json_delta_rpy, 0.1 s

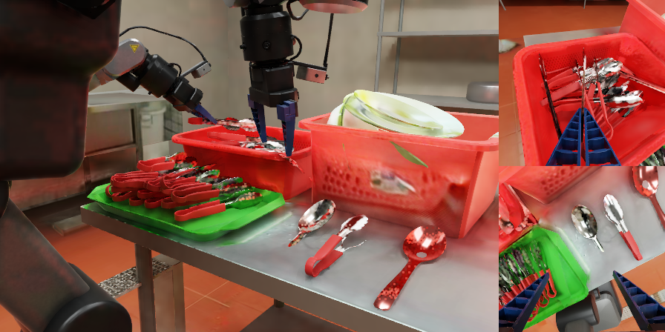R 352 -166 183, 15 -1 -99, -35 -94 -5, 100. L 504 216 162, 74 -25 -62, -19 -97 16, 4. Camera -234 -723 352, 66 71 -26, 73 -68 0

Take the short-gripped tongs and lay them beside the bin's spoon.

{"right": {"position": {"x": 0.7, "y": 4.5, "z": 1.5}, "rotation": {"roll": 0.4, "pitch": -0.1, "yaw": -1.3}, "grip": 1.00}, "left": {"position": {"x": -2.7, "y": -2.1, "z": 4.7}, "rotation": {"roll": 0.2, "pitch": -0.4, "yaw": -1.0}, "grip": 0.00}}
